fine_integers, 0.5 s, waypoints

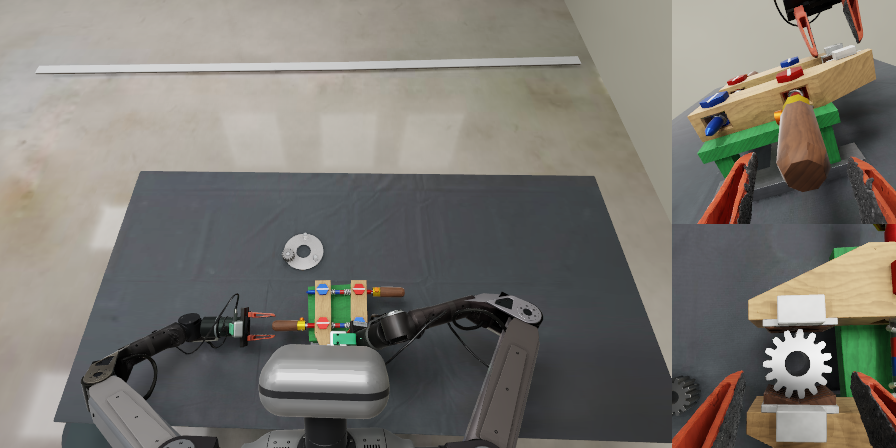R 272 -40 148, 0 50 -87, 100 -1 0, 57. L 347 179 110, -1 -100 2, -94 0 -34, 49. Camera 52 -24 1212, 50 1 -87, -1 -100 -2
27155,-3989,14771,-19404,-19141,-5150,5725,34679,17930,11030,10080,-14465,14642,4869

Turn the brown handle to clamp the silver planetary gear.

27139,-4546,15706,-19416,-19090,-5205,5778,34723,19005,10808,10272,-14487,14608,4958
